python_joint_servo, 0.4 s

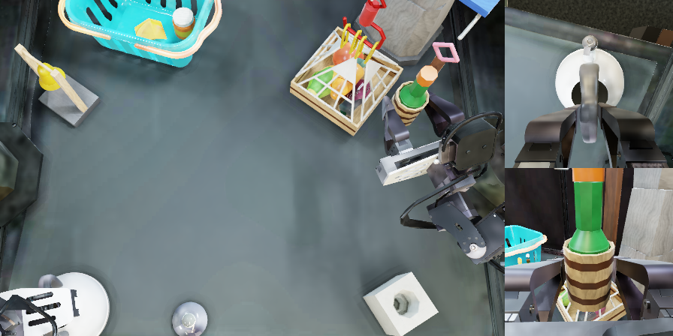R joints 43 -10 49 -70 105 133, 37 -229 239, 95 31 -8, 31 -95 1, 40. L joints -51 -6 27 -1 69 25, -237 281 123, 0 -1 -100, -23 97 0, 14. Camera -242 -14 848, 29 0 -96, 0 -100 0
right.servo_j([0.756, -0.180, 0.861, -1.224, 1.839, 2.325])
right.gripper.move(0.040)
left.servo_j([-0.893, -0.104, 0.464, -0.016, 1.208, 0.432])
left.gripper.move(0.014)

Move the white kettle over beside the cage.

right.servo_j([0.745, -0.228, 0.910, -1.236, 1.828, 2.344])
right.gripper.move(0.000)
left.servo_j([-0.779, -0.141, 0.388, -0.018, 1.300, 0.566])
left.gripper.move(0.000)
